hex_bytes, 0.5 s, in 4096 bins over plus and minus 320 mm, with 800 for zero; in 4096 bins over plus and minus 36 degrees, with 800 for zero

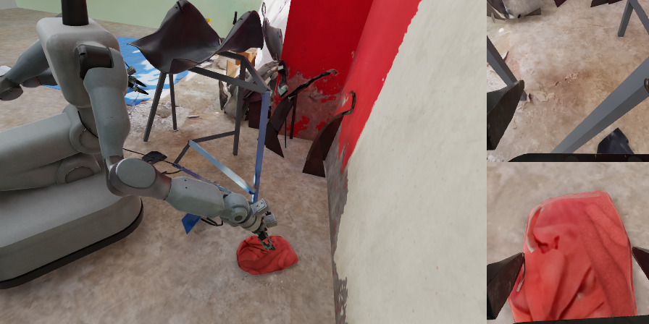R 195 902 637, 55 82 15, 27 -1 -96, 96. L -489 617 1381, 76 56 33, 39 2 -92, 101. Camera 1014, 6 62 79, 100 -9 0

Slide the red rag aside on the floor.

7E57F79377B67F886E728800800800800800800000
